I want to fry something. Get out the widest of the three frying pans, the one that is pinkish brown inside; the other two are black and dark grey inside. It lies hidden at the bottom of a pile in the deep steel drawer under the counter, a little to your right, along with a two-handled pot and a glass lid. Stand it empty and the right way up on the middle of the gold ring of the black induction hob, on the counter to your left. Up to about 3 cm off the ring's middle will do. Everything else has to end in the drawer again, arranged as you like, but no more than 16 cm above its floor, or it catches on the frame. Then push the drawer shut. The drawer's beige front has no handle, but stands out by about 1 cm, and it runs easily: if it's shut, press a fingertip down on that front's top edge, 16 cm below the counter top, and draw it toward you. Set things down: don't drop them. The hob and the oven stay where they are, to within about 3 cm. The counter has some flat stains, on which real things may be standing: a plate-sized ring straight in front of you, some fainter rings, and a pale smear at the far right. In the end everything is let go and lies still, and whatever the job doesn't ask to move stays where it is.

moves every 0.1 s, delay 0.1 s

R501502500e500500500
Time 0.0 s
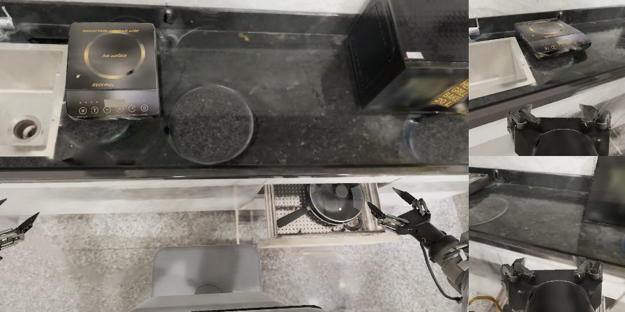C570 R614683293470558576593503535088e609654149 L390687282531560574593495465088e398646141

R505509499499501497500e499499499
R512518497498501493500e498497498
R516526495497501489500e497496496
R520533492496501487500e496495495
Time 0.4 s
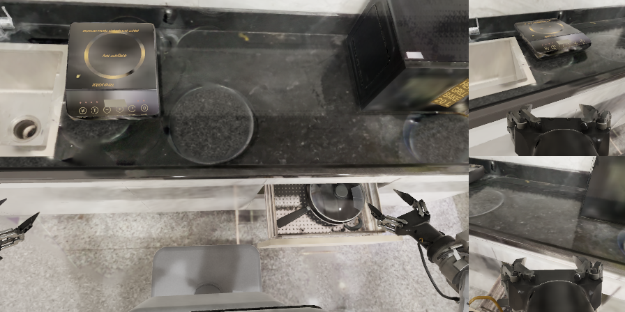C570 R619690292477562575594494534088e608653149 L390687282531560574593495465088e398646141

R521538489496500485500e495494494
R523541487495499483500e495492493
R522542484495498481500e495491493
R520541482495496480500e494491492
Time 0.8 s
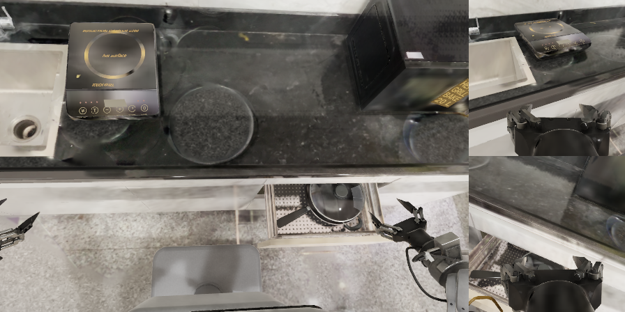C570 R630705287493570571589472536088e607650146 L390687282531560574593495465088e398646141

R517541479494494479500e493490492
R513539479494491479500e494489493
R507537478495489480500e493489492
R502535477495487481500e492488492
